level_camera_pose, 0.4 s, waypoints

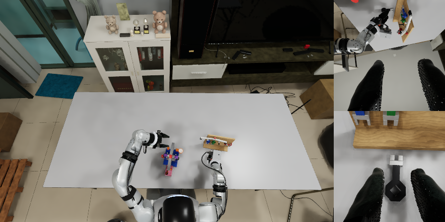R 313 1136 301, 14 64 75, 98 -1 -18, 29. L 3 835 291, 72 69 10, 5 -19 98, 35. Camera 1169, 0 87 49, 100 0 0
R578784325514564575598499482029 L501709323572569510505481598035

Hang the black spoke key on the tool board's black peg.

R578784325513564576598501482030 L501709323571570509505482598036
